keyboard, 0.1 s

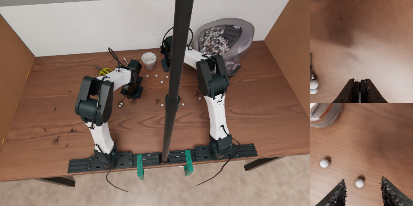R 63 796 713, -16 89 42, 93 -1 38, 33. L -128 816 518, 0 99 14, 96 4 -28, 2. Camera 879, -2 86 51, 100 2 0

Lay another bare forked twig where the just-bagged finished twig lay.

R> a1 f7 L> d5 f4 x2
